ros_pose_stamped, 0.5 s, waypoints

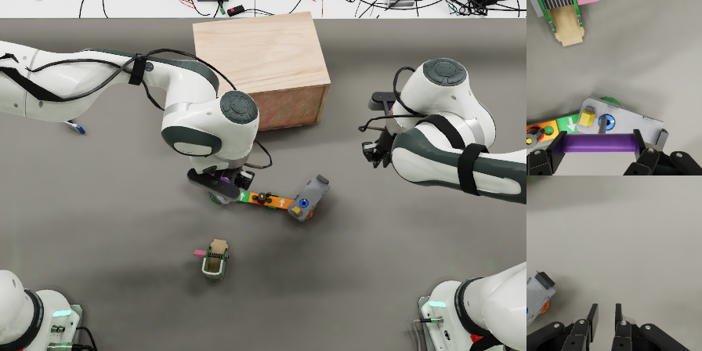R 340 -325 175, 0 0 -100, -1 -100 0, 22. L 319 76 116, 0 16 -99, 38 91 15, 72. Camera -60 -3 1028, 40 -3 -92, -3 -100 2
right_pose: {position: {x: 0.3398, y: -0.3248, z: 0.1745}, orientation: {x: 1.000, y: -0.004, z: -0.001, w: 0.000}}
right_gripper: {position: 0.0222}
left_pose: {position: {x: 0.3192, y: 0.0756, z: 0.1155}, orientation: {x: -0.196, y: -0.977, z: -0.079, w: 0.014}}
left_gripper: {position: 0.0724}

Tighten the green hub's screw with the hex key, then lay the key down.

right_pose: {position: {x: 0.3401, y: -0.3243, z: 0.1744}, orientation: {x: 1.000, y: -0.004, z: -0.001, w: 0.001}}
left_pose: {position: {x: 0.3251, y: 0.0715, z: 0.1175}, orientation: {x: 0.266, y: -0.960, z: -0.076, w: -0.038}}
left_gripper: {position: 0.0327}
